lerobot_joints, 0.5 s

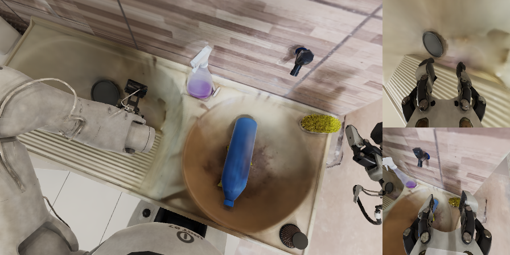R joints -69 47 73 -126 34 -9 -6, 468 -292 268, 86 40 -31, 42 -91 1, 62. L joints 139 66 -109 -121 -84 57 26, 405 345 -39, 47 52 -72, 15 -85 -51, 50. Camera 231 25 705, 24 9 -97, 34 -94 0
{"right_j1.pos": -69.2, "right_j2.pos": 46.9, "right_j3.pos": 72.7, "right_j4.pos": -125.9, "right_j5.pos": 34.0, "right_j6.pos": -9.2, "right_j7.pos": -5.7, "right_grip.pos": 52, "left_j1.pos": 139.3, "left_j2.pos": 66.2, "left_j3.pos": -109.0, "left_j4.pos": -120.6, "left_j5.pos": -84.0, "left_j6.pos": 57.2, "left_j7.pos": 26.1, "left_grip.pos": 42}

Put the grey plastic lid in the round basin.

{"right_j1.pos": -69.2, "right_j2.pos": 46.9, "right_j3.pos": 72.7, "right_j4.pos": -125.9, "right_j5.pos": 34.0, "right_j6.pos": -9.2, "right_j7.pos": -5.7, "right_grip.pos": 52, "left_j1.pos": 154.7, "left_j2.pos": 74.5, "left_j3.pos": -107.7, "left_j4.pos": -102.1, "left_j5.pos": -117.5, "left_j6.pos": 52.3, "left_j7.pos": 49.0, "left_grip.pos": 41}
